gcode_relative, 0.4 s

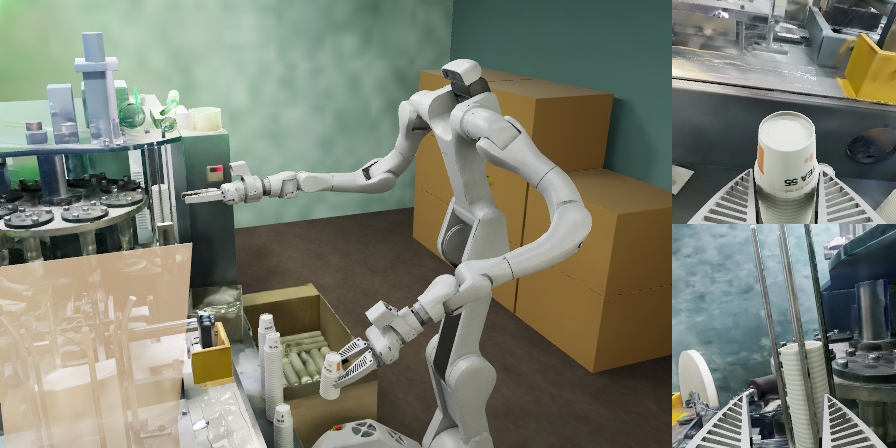R 619 -343 508, 100 9 -2, 9 -99 -10, 58. L 361 402 264, 83 -6 -55, 2 -99 15, 49. Base. Camera 756 1666 1132, -28 -90 -34, -95 30 0

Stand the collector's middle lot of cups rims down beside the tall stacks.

T1 G91 G1 X0.8 Y-5.5 Z-2.2 A-3.1 B-0.7 C-0.3 S57.6
T2 G91 G1 X-4.6 Y3.1 Z-20.7 A2.7 B0.8 C-0.3 S46.5
